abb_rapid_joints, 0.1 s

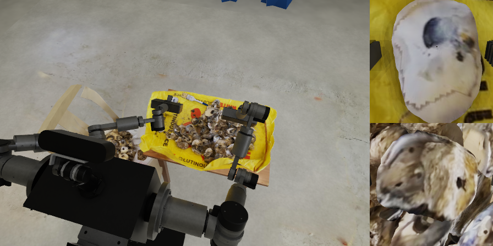R joints 148 -79 -88 -75 7 112 -2, 553 -382 111, 36 -2 -93, -6 -100 0, 86. L joints -133 -125 145 -26 27 57 -75, 651 -3 39, 72 0 -69, 0 -100 0, 72. Camera -84 -272 1069, 51 13 -85, 25 -97 0
T_ROB_R: MoveAbsJ [147.8,-79.2,-88.3,-75.4,6.9,112.2,-2.3], vmax, fine, tool0;
T_ROB_R: g_MoveTo 86.4;
T_ROB_L: MoveAbsJ [-132.7,-124.9,144.5,-25.8,27.3,56.7,-75.0], vmax, fine, tool0;
T_ROB_L: g_MoveTo 72.0;

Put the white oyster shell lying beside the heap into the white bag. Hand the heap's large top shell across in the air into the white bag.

T_ROB_R: g_MoveTo 86.7;
T_ROB_L: g_MoveTo 71.3;
